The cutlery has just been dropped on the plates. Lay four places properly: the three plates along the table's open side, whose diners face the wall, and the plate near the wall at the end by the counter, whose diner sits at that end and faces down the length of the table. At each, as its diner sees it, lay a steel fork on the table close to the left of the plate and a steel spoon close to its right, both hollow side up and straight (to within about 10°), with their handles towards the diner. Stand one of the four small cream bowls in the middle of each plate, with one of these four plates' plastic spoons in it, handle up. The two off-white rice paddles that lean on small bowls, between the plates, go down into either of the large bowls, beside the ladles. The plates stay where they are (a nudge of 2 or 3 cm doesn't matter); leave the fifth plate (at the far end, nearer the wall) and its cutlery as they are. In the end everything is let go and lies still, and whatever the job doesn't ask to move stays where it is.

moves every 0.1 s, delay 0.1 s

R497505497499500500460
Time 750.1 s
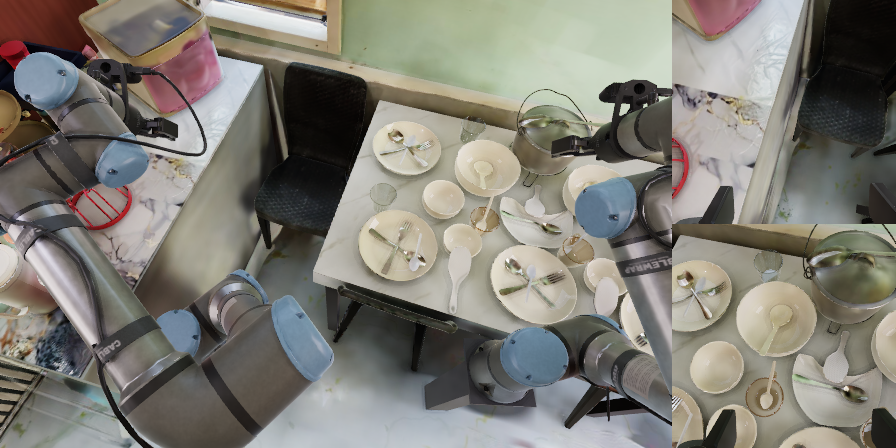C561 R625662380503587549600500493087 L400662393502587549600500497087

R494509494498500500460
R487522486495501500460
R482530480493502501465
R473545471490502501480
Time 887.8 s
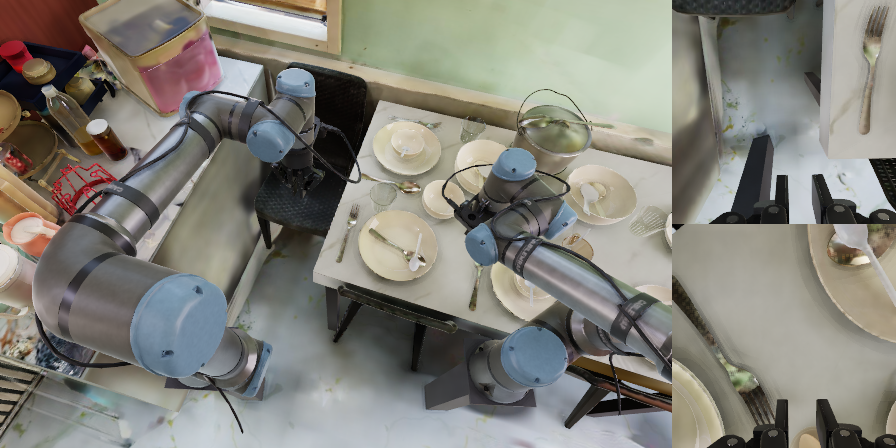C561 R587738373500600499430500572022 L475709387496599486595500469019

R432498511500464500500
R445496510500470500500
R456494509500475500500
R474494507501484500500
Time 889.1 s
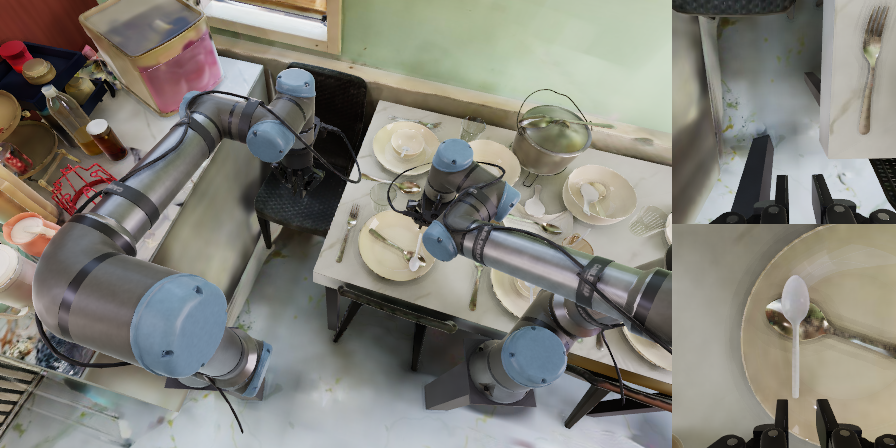C561 R562738378500600500405500530022 L475709387496599486595500469019

R501545499
R501548499
R501542499
R500532499
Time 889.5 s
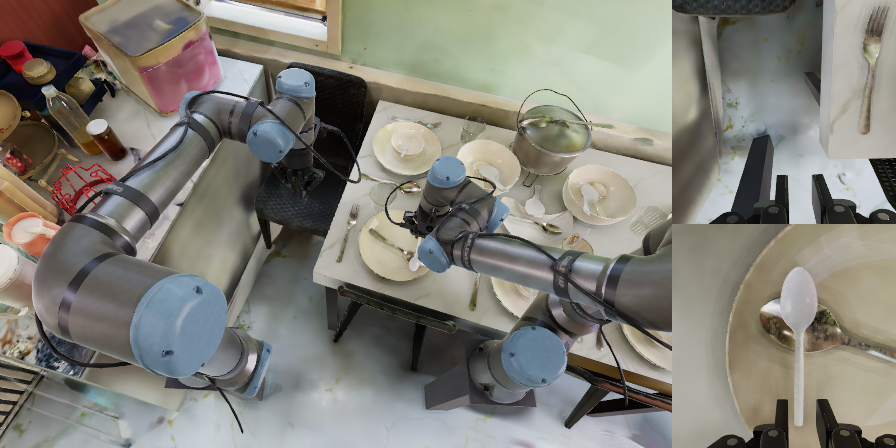C561 R562755378500600500405500530022 L475709387496599486595500469019

R500520500
R500515500
R500507500500500500478
R500503500500500500478
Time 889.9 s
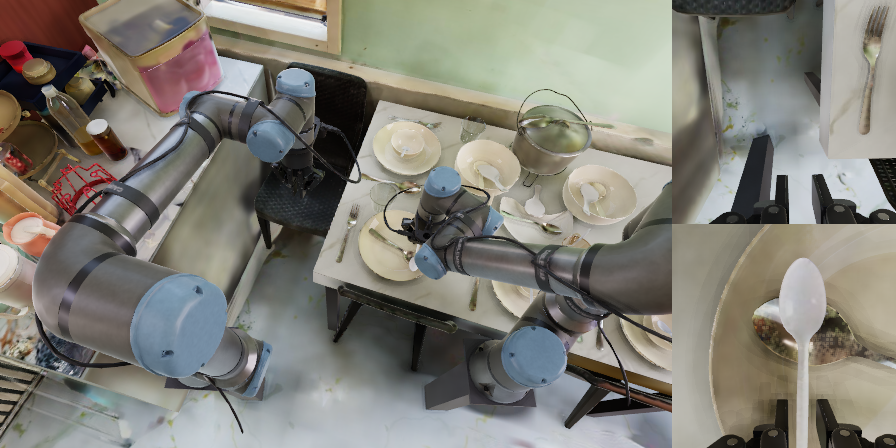C561 R562760378500600500405500530021 L475709387496599486595500469019

R500500500500500500479
R500500500500500500494
R501500500500500500494
R501500500500500500494
R500496500
R500493500
R500488500
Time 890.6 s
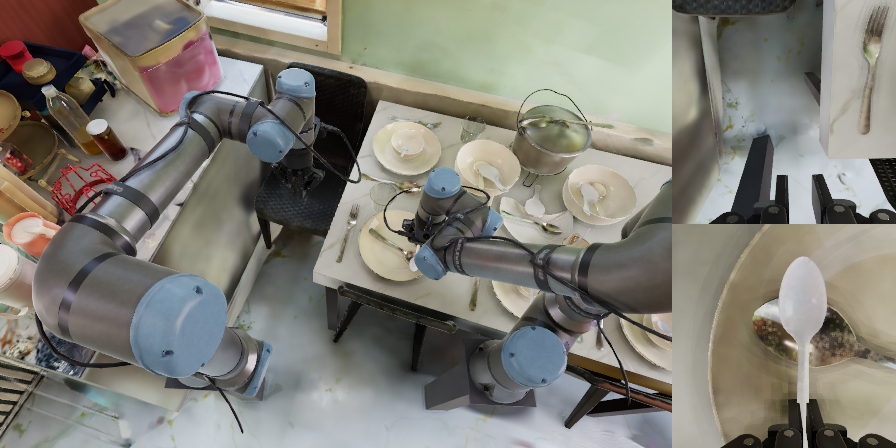C561 R562759378500600500405500530007 L475709387496599486595500469019

R500487501
R500478501
R500472501501498500494
R501458505502490500494
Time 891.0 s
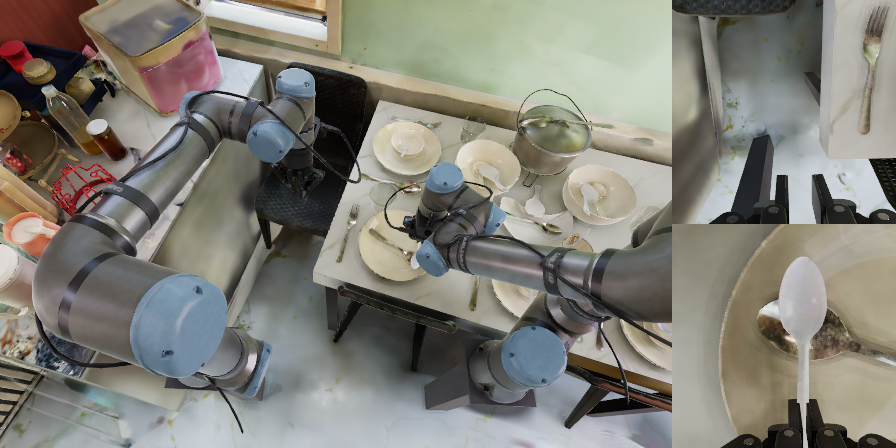C561 R562753378500600500404500529007 L475709387496599486595500469019

R502450509504482500494
R506450526505476501494
R511458538506474501494
R517473558505473501494
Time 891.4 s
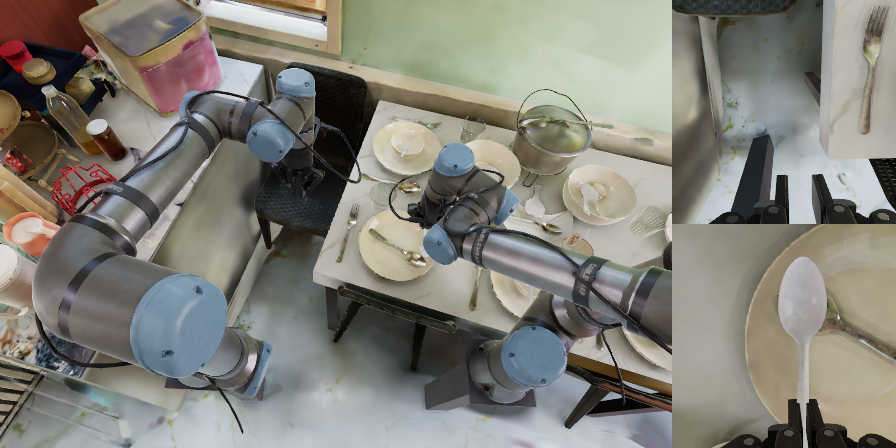C561 R564736385498600505400498504007 L475709387496599486595500469019

R519483567505473500494
R521491574505475500494
R520492571505475500494
R517494559504479500494
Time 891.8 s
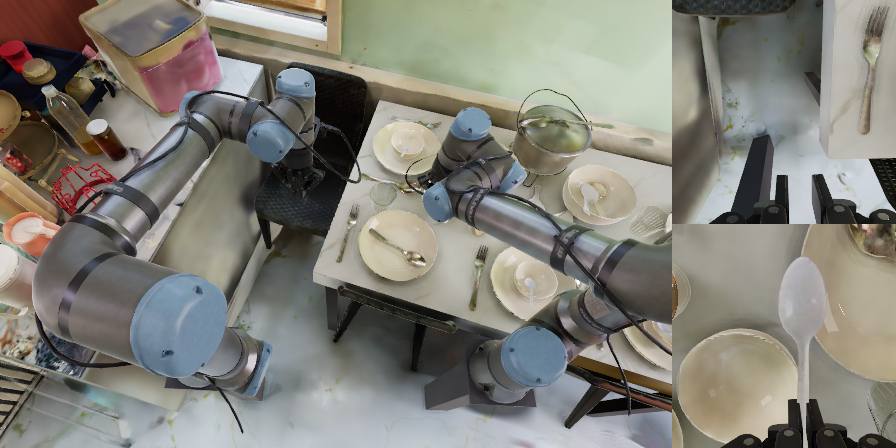C561 R571731409496599511404499471007 L475709387496599486595500469019

R513495548503483501494
R508497530502490501494
R506498520502493500494
R503499508501497500494
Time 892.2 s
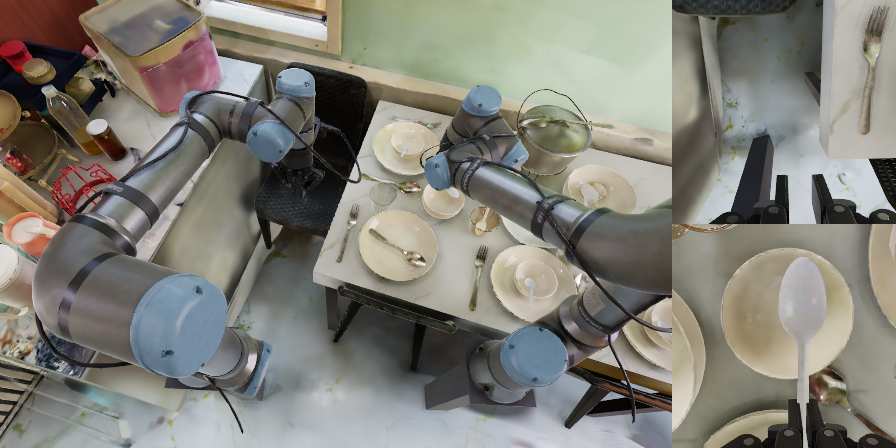C561 R575729422493599513410500456007 L475709387496599486595500469019

R502499504
R501500501
hold
hold
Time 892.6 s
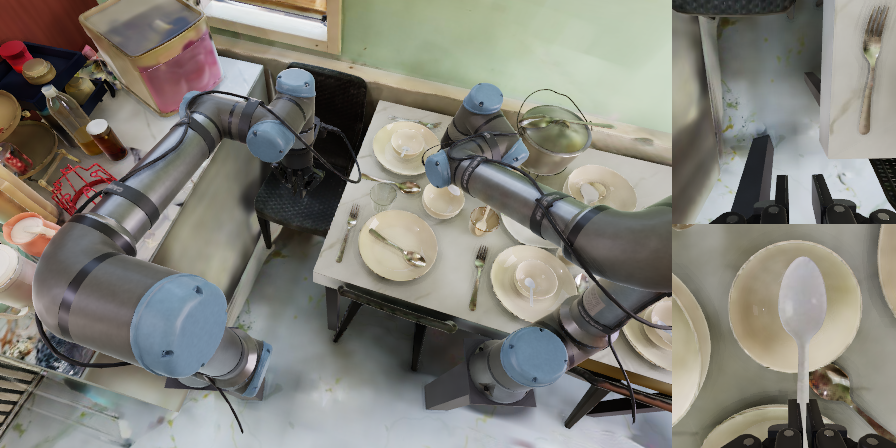C561 R576729423493599513411500455007 L475709387496599486595500469019

R500503501502500501494
R500505501505500502494
R501513501512500506494
R501517501517500509494
R501522501521500511494
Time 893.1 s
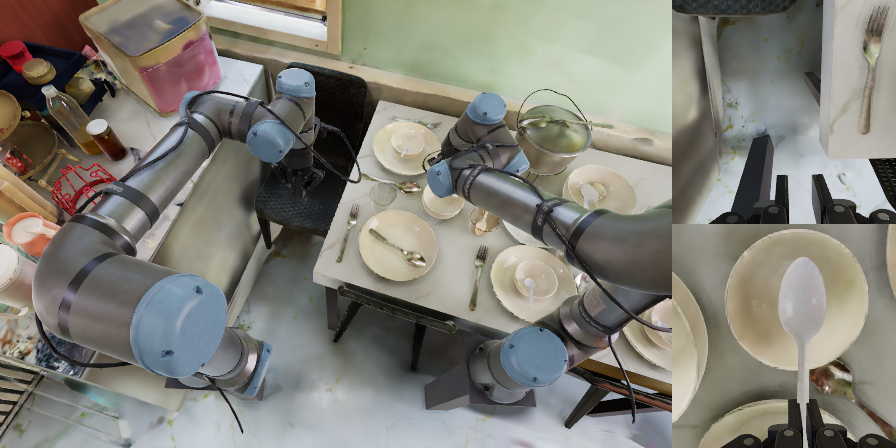C561 R576733424487596525411500455007 L475709387496599486595500469019

R501522501522500512494
R501520501517500509494
R501516500511500506494
R500516501504500502494
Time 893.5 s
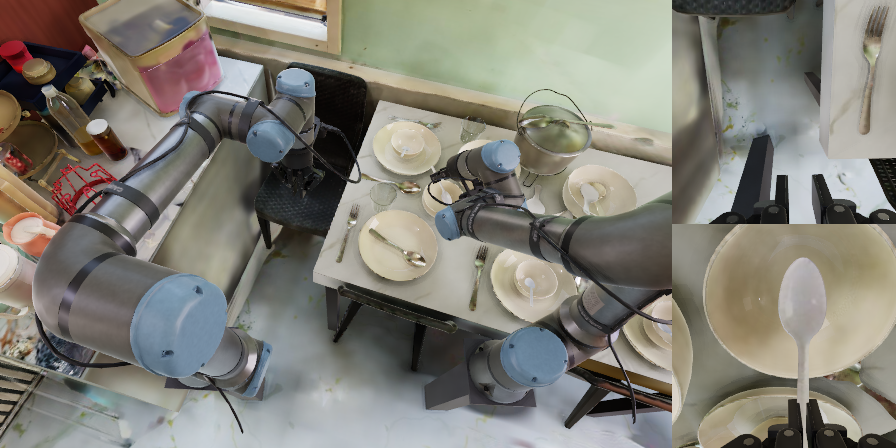C561 R576740424477586546411500455007 L475709387496599486595500469019

R501519499
R501518500
R501513499
R500506500500500500514
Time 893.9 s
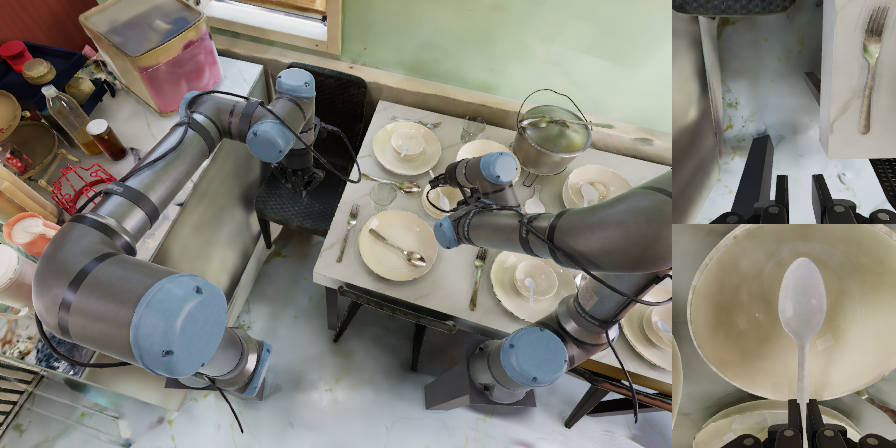C561 R576746424476585547411500455007 L475709387496599486595500469019

R500503500500500500510
R500500500500500500510
hold
hold
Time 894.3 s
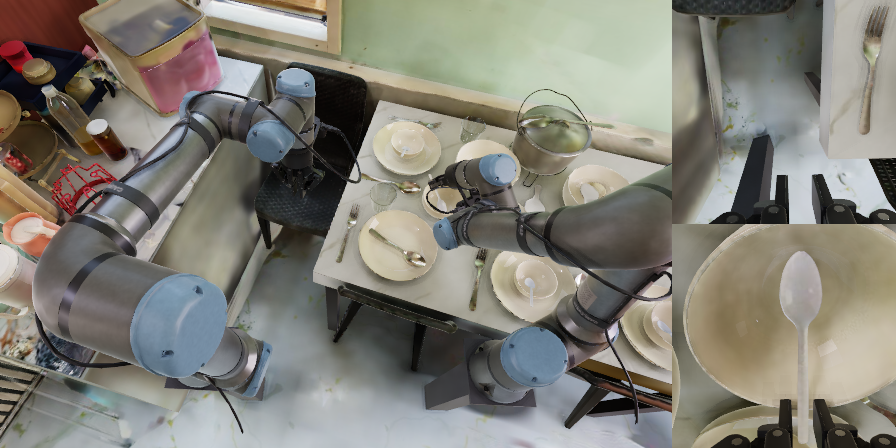C561 R576746424476585547411500455016 L475709387496599486595500469019

hold
hold
R500494500
R500489500
R500476501
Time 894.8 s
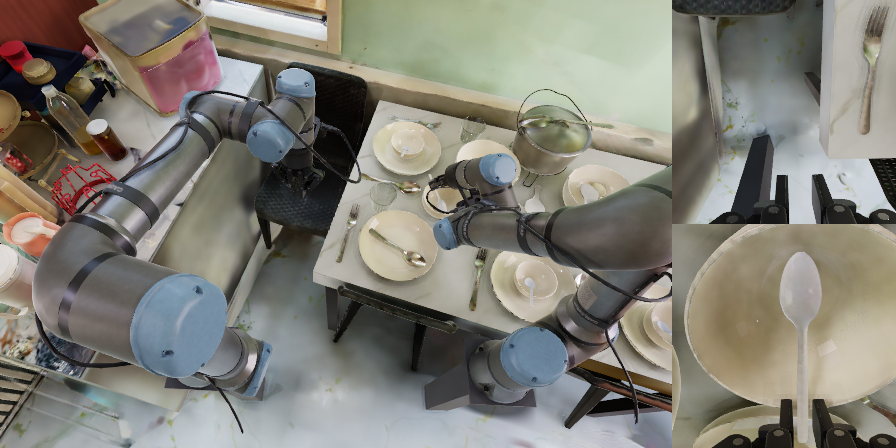C561 R576745424476585547411500455016 L475709387496599486595500469019

R500468501
R499468500499499499510
R499477499498498498510
R488485488494494495510
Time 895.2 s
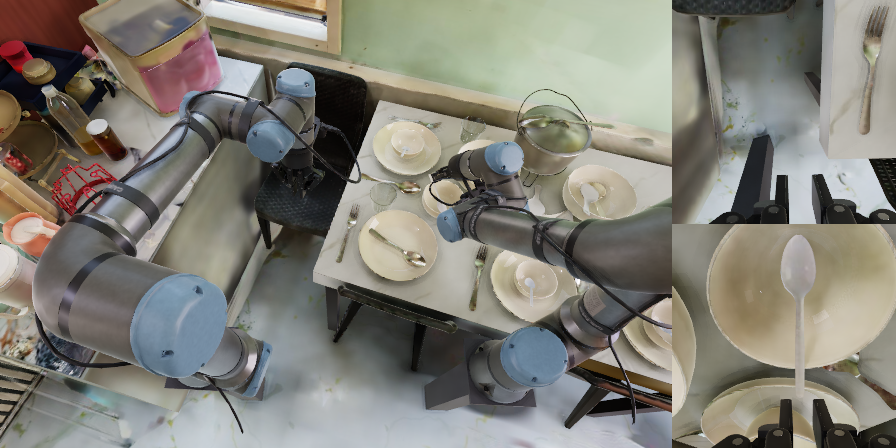C561 R576735424477586546411501454026 L475709387496599486595500469019

R478487478492491493500
R461491461489488490500
R454495452489487490500
R445498443487486488500
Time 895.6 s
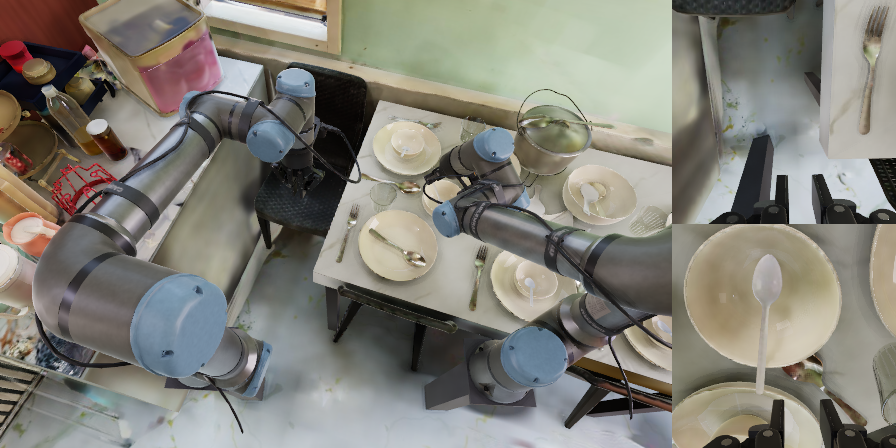C561 R564732412481593531418503442026 L475709387496599486595500469019

R444498442486485488500
R445500442486485487500
R448503443487486488500
R461507450488488490500
